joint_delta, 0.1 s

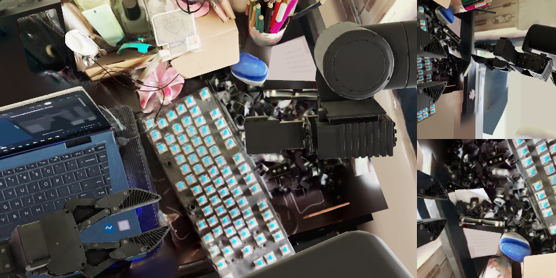R joints -68 -47 89 -121 -132 89 -82, 306 -204 114, 26 -18 -95, 93 -22 29, 29. L joints 36 64 4 -133 31 1 -50, 227 91 220, 2 -94 -34, -100 -2 0, 37. Camera 160 40 1065, 17 -5 -98, -31 -95 0

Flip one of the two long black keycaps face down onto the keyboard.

R451580682504548437422499 L466510476505501505496499
